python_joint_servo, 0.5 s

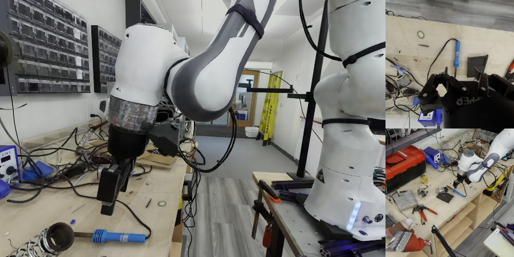R joints 2 15 10 -134 -14 161 20, 554 131 103, 21 1 -98, -9 100 -1, 76. Camera 385 467 337, 4 -98 -20, -100 -5 5
arm.servo_j([0.043, 0.260, 0.178, -2.342, -0.241, 2.817, 0.341])
arm.gripper.move(0.076)

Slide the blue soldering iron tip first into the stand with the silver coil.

arm.servo_j([0.094, 0.411, 0.109, -2.321, -0.319, 2.941, 0.412])
arm.gripper.move(0.050)
